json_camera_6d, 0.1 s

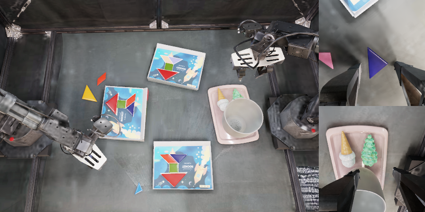R 291 -99 874, 2 39 92, 99 -11 3, 45. L -234 174 902, -2 37 93, 80 56 -21, 48. Camera 918, 0 -37 -93
{"right": {"position": [0.291, -0.099, 0.874], "rotation": [-0.117, -0.914, 0.387, 0.993, -0.114, 0.031], "gripper": 0.045}, "left": {"position": [-0.234, 0.174, 0.902], "rotation": [0.600, -0.741, 0.301, 0.800, 0.563, -0.207], "gripper": 0.048}}

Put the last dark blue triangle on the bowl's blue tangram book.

{"right": {"position": [0.291, -0.099, 0.874], "rotation": [-0.117, -0.914, 0.389, 0.993, -0.115, 0.029], "gripper": 0.045}, "left": {"position": [-0.234, 0.175, 0.905], "rotation": [0.597, -0.743, 0.303, 0.802, 0.561, -0.206], "gripper": 0.048}}
